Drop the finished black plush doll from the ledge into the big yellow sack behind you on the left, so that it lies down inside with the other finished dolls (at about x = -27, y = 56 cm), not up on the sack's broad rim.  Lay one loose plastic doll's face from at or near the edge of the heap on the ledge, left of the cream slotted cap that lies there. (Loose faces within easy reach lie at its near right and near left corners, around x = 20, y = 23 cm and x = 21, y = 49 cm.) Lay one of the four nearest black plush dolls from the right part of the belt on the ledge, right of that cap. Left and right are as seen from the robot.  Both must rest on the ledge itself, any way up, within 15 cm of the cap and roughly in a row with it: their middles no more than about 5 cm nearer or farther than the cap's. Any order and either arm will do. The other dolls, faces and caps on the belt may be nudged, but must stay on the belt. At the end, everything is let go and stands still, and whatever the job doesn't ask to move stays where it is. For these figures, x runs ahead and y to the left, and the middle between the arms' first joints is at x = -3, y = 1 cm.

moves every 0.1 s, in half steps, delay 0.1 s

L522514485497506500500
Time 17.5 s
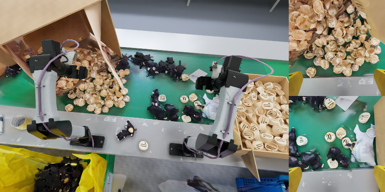C561 R586659353506588547599499488094 L413657368504587550600499492094

L543526471497514500500
L575546444493524502500
L593552428494530503500
L604560416494532503493
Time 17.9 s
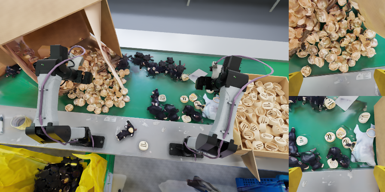C561 R586659353506588547599499488094 L421663363509589545598499481094

L602564415494532503493
L598568413493530502493
L594570415493528505500
L587572411493526505495
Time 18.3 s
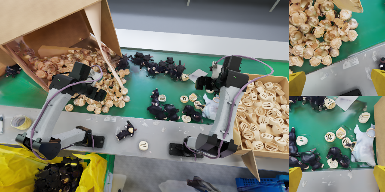C561 R586659353506588547599499488094 L441675347519591536590499456086

L584574408493526505500
L575574406493524505500
L574572405495524506500
L566572404496522504495
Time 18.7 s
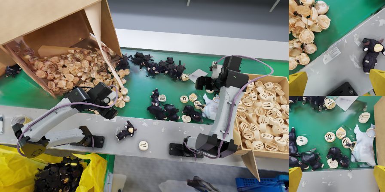C561 R586659353506588547599499488094 L456689329522594525575500434082

L561570404496522504495
L546562417496516504495
L538552429499512504500
L527538449501506501500
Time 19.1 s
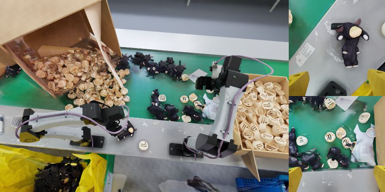C561 R586659353506588547599499488094 L465701311522596516559500420077

L519530461501504501500
L509516481
L501508496503494500500
L496504504503494500500
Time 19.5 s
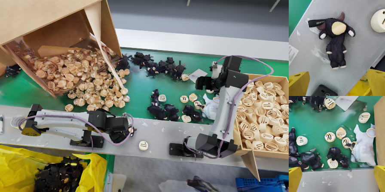C561 R586659353506588547599499488094 L469705304523596514555499416076

L492504506503494503500
L492502506503496503500
L492502506503496503500
L492502506
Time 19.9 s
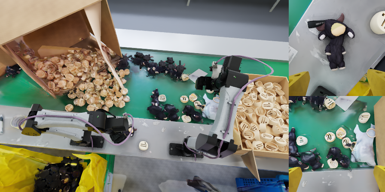C561 R586659353506588547599499488094 L469705304523596514556499417076

L492502503
L493500502
L493500502
L494500500
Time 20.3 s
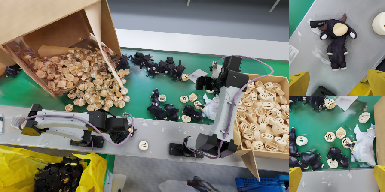C561 R586659353506588547599499488094 L469705305523596516557500418076

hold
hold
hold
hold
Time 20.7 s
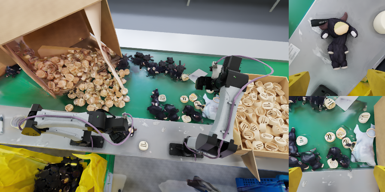C561 R586659353506588547599499488094 L468705305522596516557500418076

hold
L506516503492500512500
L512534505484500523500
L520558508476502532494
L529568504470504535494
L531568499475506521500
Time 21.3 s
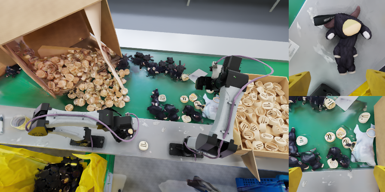C561 R586659353506588547599499488094 L468713307505599510559505420072

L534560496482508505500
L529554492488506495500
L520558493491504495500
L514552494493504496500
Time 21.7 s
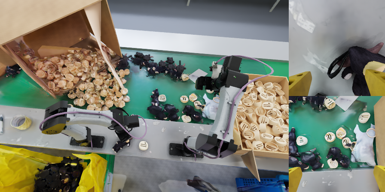C561 R586659353506588547599499488094 L470724307498600502558503419071

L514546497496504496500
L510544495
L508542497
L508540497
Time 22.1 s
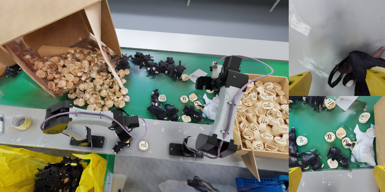C561 R586659353506588547599499488094 L471725307499600502557502418070

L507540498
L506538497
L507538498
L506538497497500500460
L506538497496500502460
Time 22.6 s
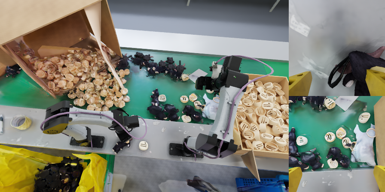C561 R586659353506588547599499488094 L472725305502600498557498418051

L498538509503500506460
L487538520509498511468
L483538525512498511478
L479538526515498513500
